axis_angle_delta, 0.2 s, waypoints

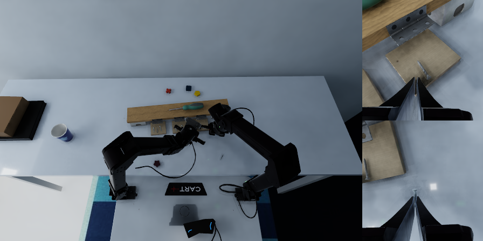R 279 -146 48, 25 11 -96, -9 -99 -13, 3. L 309 -53 21, 68 -44 -59, -55 -83 -2, 3. Camera -145 6 933, 49 1 -87, 1 -100 -1

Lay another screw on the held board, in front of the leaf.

right position: 2.5 2.0 0.1; rotation: 0.56 0.69 0.46 4.3; gripper: 0.1
left gripper: 0.2
